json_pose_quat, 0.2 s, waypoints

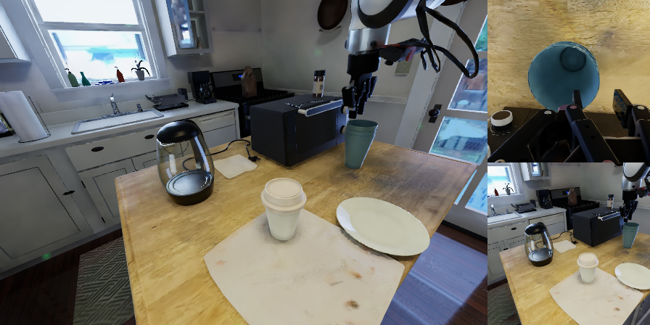R 620 -212 199, -1 -13 -99, 7 99 -13, 38. Camera 376 410 353, 71 -53 -46, -62 -78 -7
{"arm": {"position": [0.620, -0.212, 0.199], "rotation": [0.003, -0.036, -0.997, 0.066], "gripper": 0.038}}

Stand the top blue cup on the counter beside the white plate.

{"arm": {"position": [0.625, -0.220, 0.194], "rotation": [0.002, -0.028, -0.997, 0.071]}}
